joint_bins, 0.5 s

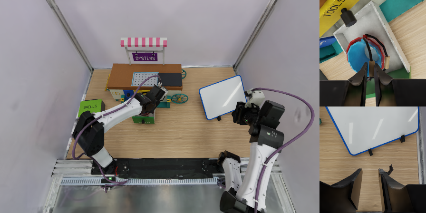R joints -26 40 55 -52 -21 -16, 207 -351 234, 82 -1 -57, -1 -100 1, 31. L joints -43 97 73 -37 -24 3, 324 92 117, 60 -2 -80, -52 -77 -37, 10. Camera -116 13 863, 51 2 -86, -1 -100 -2

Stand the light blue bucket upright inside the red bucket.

128 128 128 128 128 128 91 117 137 122 138 108 127 16
